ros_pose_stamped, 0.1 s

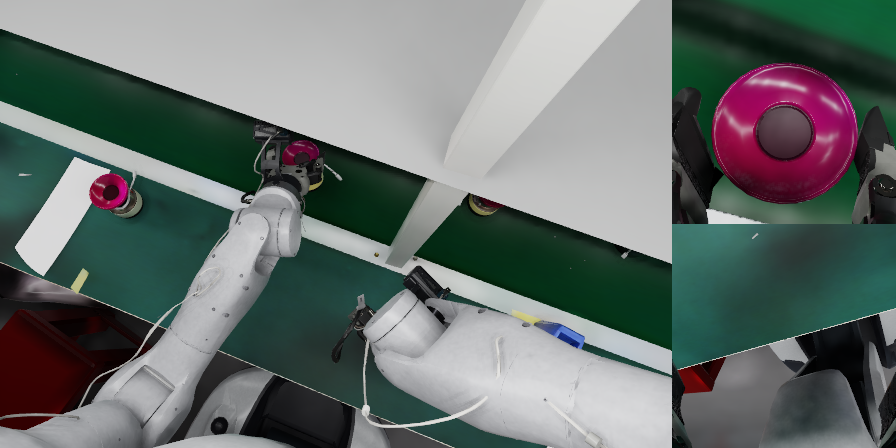R 275 -67 151, -1 8 -100, -42 -91 -6, 120. L 560 195 118, 80 14 -59, 28 -95 16, 81. Camera 245 -1 919, 25 10 -96, 36 -93 0
right_pose: {position: {x: 0.2750, y: -0.0667, z: 0.1513}, orientation: {x: -0.976, y: 0.213, z: 0.015, w: 0.036}}
right_gripper: {position: 0.1197}
left_pose: {position: {x: 0.5600, y: 0.1946, z: 0.1177}, orientation: {x: 0.875, y: 0.164, z: 0.455, w: 0.006}}
left_gripper: {position: 0.0809}

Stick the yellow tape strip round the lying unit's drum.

right_pose: {position: {x: 0.2750, y: -0.0666, z: 0.1514}, orientation: {x: -0.976, y: 0.213, z: 0.016, w: 0.036}}
right_gripper: {position: 0.1206}
left_pose: {position: {x: 0.5927, y: 0.2000, z: 0.1197}, orientation: {x: 0.858, y: 0.132, z: 0.496, w: -0.018}}
left_gripper: {position: 0.0407}
